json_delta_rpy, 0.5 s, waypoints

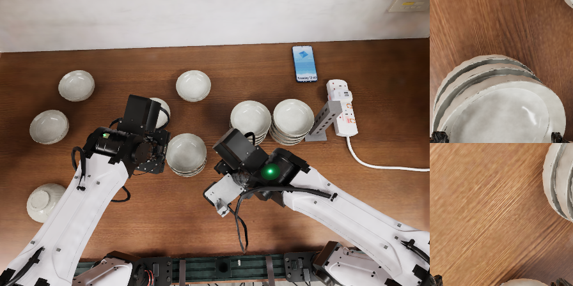R 231 -14 141, 25 25 -93, 66 66 36, 52. L 296 164 155, 31 -9 -95, 92 -23 32, 52. Camera 66 24 793, 36 0 -93, -4 -100 -1

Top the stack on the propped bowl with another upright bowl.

{"right": {"position": {"x": -0.1, "y": 0.0, "z": -0.1}, "grip": 0.56}, "left": {"position": {"x": 97.7, "y": 61.0, "z": -43.5}, "rotation": {"roll": 0.2, "pitch": -0.6, "yaw": 10.3}}}
